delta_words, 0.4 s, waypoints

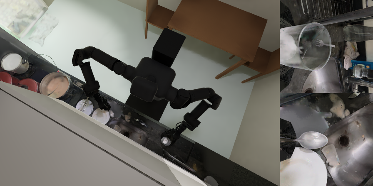R -313 1298 160, 27 87 -40, -85 2 -53, 7. L 225 1300 -152, -61 54 -58, -69 0 72, 71. Camera 1357, 0 97 25, 100 0 0

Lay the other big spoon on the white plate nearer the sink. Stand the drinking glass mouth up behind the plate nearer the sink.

R left 55 up 4 near 20 tipaway 1 cw 28 tipleft 1 close 7 L left 128 up 8 away 41 tipnear 1 cw 12 close 40
